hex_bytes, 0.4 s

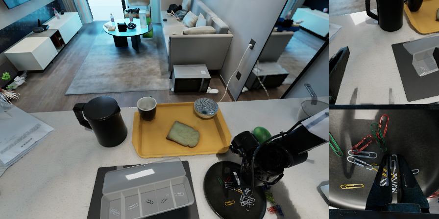R 269 553 154, 3 100 2, 100 -3 9, 7. L -285 288 -23, 7 26 96, 99 8 -9, 101. Camera 573, 0 74 68, 100 0 0

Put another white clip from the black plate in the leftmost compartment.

85E7FD7357E87F87FCFFF800800800800800800000
